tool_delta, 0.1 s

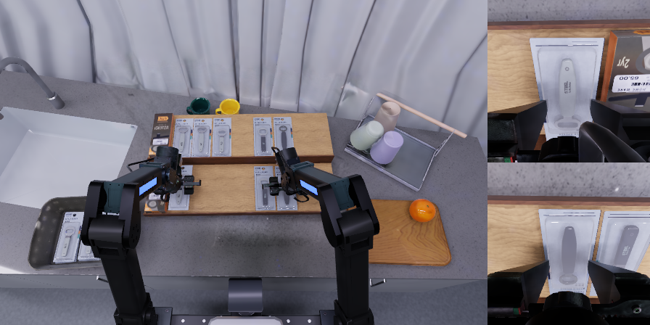R 133 971 415, 0 97 26, -100 0 -2, 52. L -227 950 410, 2 97 25, -100 2 1, 49. Camera 1035, -1 88 47, 100 1 0

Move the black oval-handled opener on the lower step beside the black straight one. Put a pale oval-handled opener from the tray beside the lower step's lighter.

R500500500500500500459 L502504511498500499458
